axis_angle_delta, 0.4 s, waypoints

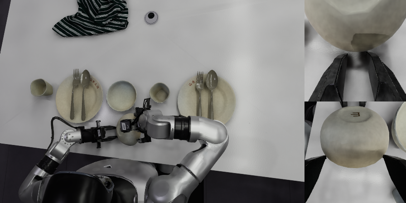R 174 -10 77, -9 46 -88, 99 16 -2, 78. L 155 85 9, 15 -80 -57, -98 -19 1, 23. Camera 145 -202 850, 15 18 -97, 4 -98 -18

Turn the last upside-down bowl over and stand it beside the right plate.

right position: -0.2 0.7 0.5; rotation: 0.96 0.03 0.27 1.3; gripper: 7.8
left position: -0.1 0.1 0.0; rotation: -0.33 0.86 -0.39 0.3; gripper: 2.4
